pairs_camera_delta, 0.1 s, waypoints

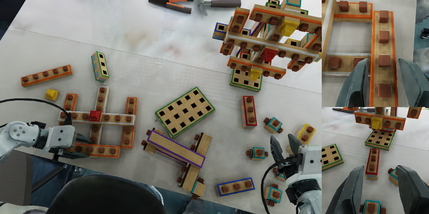R 287 76 558, -7 -75 65, 100 -6 4, 39. L -203 114 647, 75 30 59, -6 92 -40, 35. Camera 687, 0 -38 -92

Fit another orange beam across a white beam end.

R: position x=+1 y=+0 z=+0 rotation rx=+0.4 ry=+0.5 rz=-0.6 | L: position x=-7 y=-3 z=-7 rotation rx=-0.2 ry=+0.3 rz=+0.9 grip=+3
